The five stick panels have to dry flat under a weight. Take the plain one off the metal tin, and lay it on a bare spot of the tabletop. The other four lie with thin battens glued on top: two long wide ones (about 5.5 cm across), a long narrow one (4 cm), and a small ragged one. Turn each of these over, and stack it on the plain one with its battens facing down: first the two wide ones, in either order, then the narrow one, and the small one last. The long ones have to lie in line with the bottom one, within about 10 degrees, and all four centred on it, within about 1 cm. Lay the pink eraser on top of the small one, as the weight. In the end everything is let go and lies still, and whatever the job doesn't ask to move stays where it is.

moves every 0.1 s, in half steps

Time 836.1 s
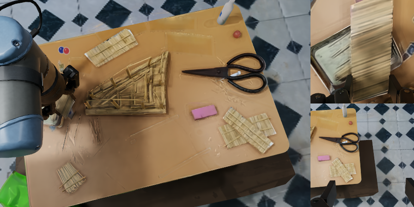C573 R588578272492588547598499518087 L449676299500600499564500577046

L502500500500500500491
L500488500
L500476500
R498506500500500500463 L504442498502494500490
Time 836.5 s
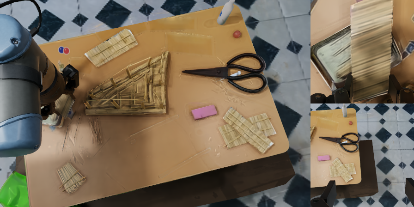C573 R588578272492588547598499518087 L449674299500600499564501577046

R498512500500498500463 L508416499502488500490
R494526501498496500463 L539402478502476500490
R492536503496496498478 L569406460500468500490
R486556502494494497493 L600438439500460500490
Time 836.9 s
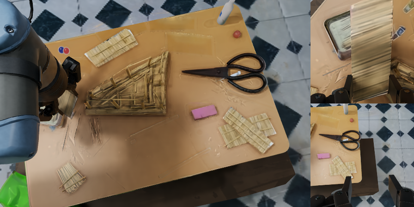C573 R587583273492589546598499520050 L458658294500600500551500586045

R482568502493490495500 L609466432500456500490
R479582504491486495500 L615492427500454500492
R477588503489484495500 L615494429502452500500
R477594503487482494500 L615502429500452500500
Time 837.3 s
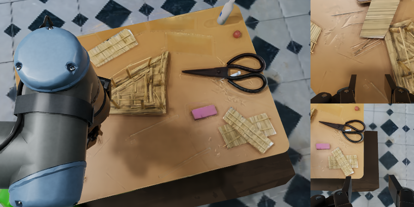C573 R583597273491591540596497528050 L478656281500600500524500597036

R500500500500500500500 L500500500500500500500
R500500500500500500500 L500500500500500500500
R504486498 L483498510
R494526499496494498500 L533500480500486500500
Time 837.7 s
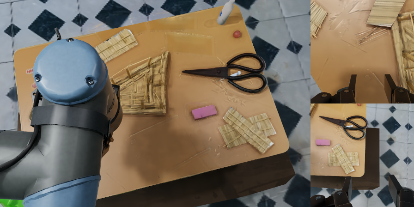C573 R583600273491592538595497530050 L481656279500600499520501598036

hold
hold
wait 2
L491498507500502500524
L482500512500504500524
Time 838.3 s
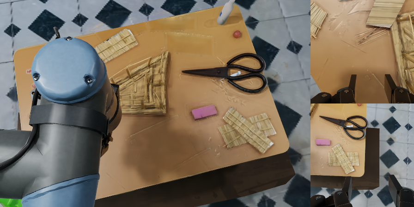C573 R583599273491592538595497530050 L480656279500600499520501598036

L461502526500514500523
L446504534500522500511
L422504547502536500500
L413504552502542500500
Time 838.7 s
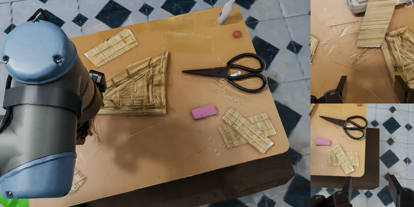C573 R583599273491592538595497530050 L469656286500600500536500593060

L407510558502546500500
L409514558500544500500
L426528546500534500500
L443536536500526500500
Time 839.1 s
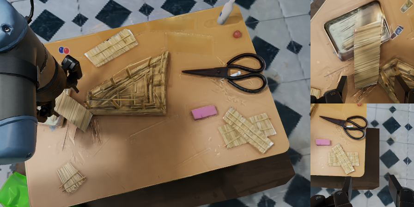C573 R583599273491592538595497530050 L454659296500600500558500581060

L474536517500512500500
L489528509
L500514502
L500508498
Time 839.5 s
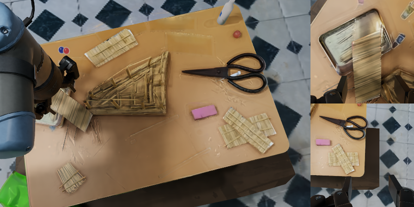C573 R583599273491592538595497530050 L452664298500600500561500579060

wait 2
L498510500500498502500
L496518504502498504500
L491536505503496512500
L491550505504494519500
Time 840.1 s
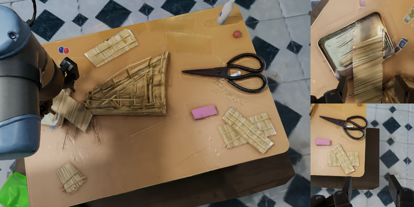C573 R583599273491592538595497530050 L450667298496600502560501580060

L492552503502494516500
L496544502501496508500
L498528500
L500522500
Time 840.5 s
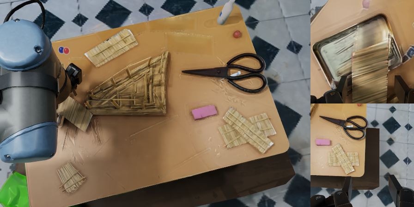C573 R583599273491592538595497530050 L449674299490599502558504581060

L500512500500500500476
L500508500500500500476
L500502498500500500476
L500502498500500500491
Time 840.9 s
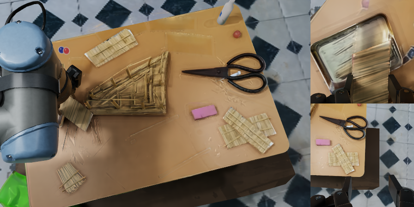C573 R583599273491592538595497530050 L449675299490599503558504581045

L500502498500500500491
L500502498500500500491
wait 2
L498490496
L497480494
L488452481500496500490
L481434472500492498490
R498506502 L510432445500478496490
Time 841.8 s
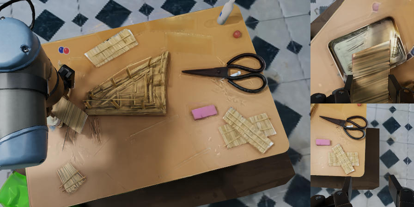C573 R583599273491592538595497530050 L448667295491600502555503583045

R498512502 L545446429501466494490
R494526501498498500500 L584474421501454494490
R492536501496496500500 L593492428501450494490
R486554500492492497500 L602510433501446494490
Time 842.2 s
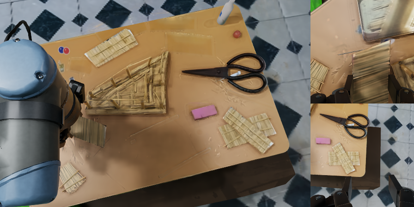C573 R582604273491592537595497532050 L461663282494600500530502595045

R484564502493490495500 L600512435501446492490
R482578502489486495500 L602522435501448492490
R479584504489484495500 L600528435501450492490
R480590502485482494500 L585546445500460496490
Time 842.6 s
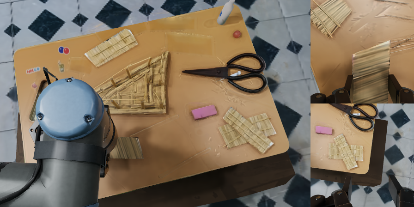C573 R579617274491595530591496540050 L479667270499600499498501600045

R478590501485480492500 L569558458502468496490
R478590501485478492500 L539562476500484498490
R480588502485478490500 L520554486500492498490
R480588502483478492500 L502536498
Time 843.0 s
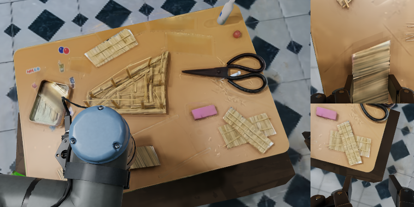C573 R575633274493598520585496552050 L486677266500600500487500599045

R480588502483478492500 L500524498
R480590502483478492500 L500510500
R480590502485480490500 L500506498
R480590502485480492500 L502502500500500500514
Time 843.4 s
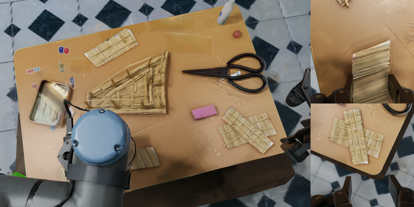C573 R571648275496599509577497564050 L486679266500600500487500599045

R482592502487482492500 L502500500500500500513
R484590500487484494500 L500488500500500500513
R486588498489486495500 L500474500500500500506
R490578499492490497500 L500440502
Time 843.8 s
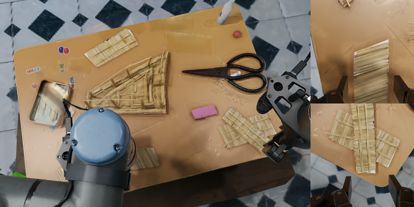C573 R568664275499600502570500571050 L486676266500600499487501599058

R494568499494492497500 L502416502
R498552500 L502396502
R500540498 L500396502
R500526496 L500420502
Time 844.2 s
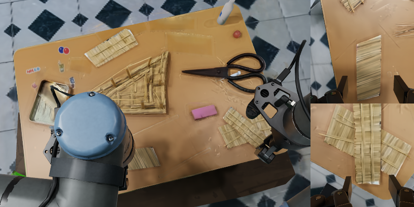C573 R568673275500600500568500573050 L486659266500600500487500599058

R500516496 L500446502
R500508498 L500476500
R500504498 L500488502
hold
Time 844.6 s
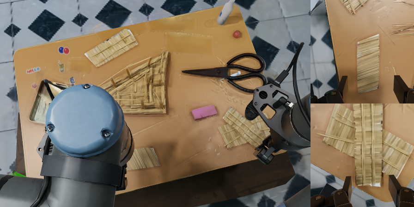C573 R567674275500600500568500573050 L486655266500600500487500599058

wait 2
R498512500
R496522502
R496526502
R498522500
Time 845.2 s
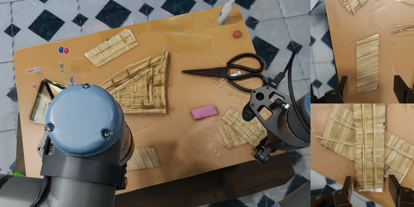C573 R567678276500600500568500573050 L486655266500600500487500599058

R498512500500500500478
R498506500500500500478
R500500500500500500478
R502500500500500500490
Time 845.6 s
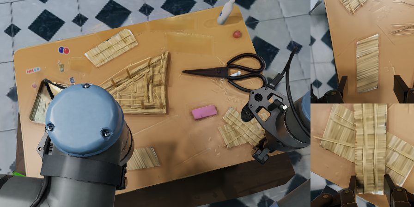C573 R567679275500600500568500573038 L486655266500600500487500599058

R502500498500500500490
R500500498500500500490
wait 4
R500492500
R500482500
R488458499
R474440497
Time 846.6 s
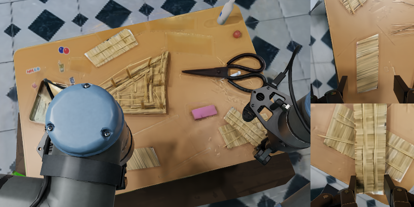C573 R566674275500600499568500573038 L486655266500600500487500599058

R431444488502496500490
R398460478500492500490
R369486471500490500490
R366500472500490500490
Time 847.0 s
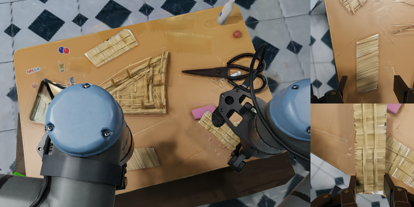C573 R548668271500600499565500576038 L486655266500600500487500599058

R388530477502492500490
R414546482
R457552491
R480546496
